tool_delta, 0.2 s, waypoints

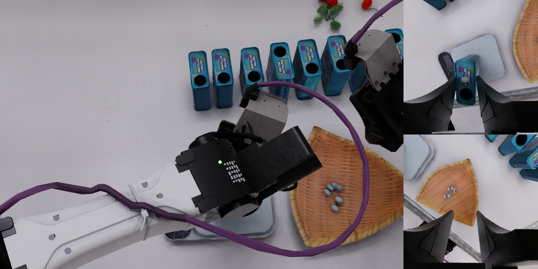R 244 660 289, -33 89 31, 70 1 71, 43. L 16 697 232, 4 81 59, 93 18 -31, 38. Camera 855, -4 92 39, 100 4 0

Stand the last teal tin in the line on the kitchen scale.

R500500500500500500501 L506495509509508492489
